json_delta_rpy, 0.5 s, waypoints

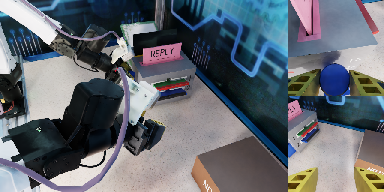R 329 -196 260, 84 34 -43, 38 -93 0, 45. L 412 132 126, 80 -21 -57, -25 -97 1, 34. Camera 160 -514 658, 32 67 -67, 91 -41 3

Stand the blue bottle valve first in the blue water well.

{"right": {"position": {"x": 0.2, "y": 0.1, "z": 0.5}, "grip": 0.49}, "left": {"position": {"x": -1.0, "y": -0.2, "z": -22.6}, "rotation": {"roll": 0.0, "pitch": 0.5, "yaw": -0.4}, "grip": 0.00}}
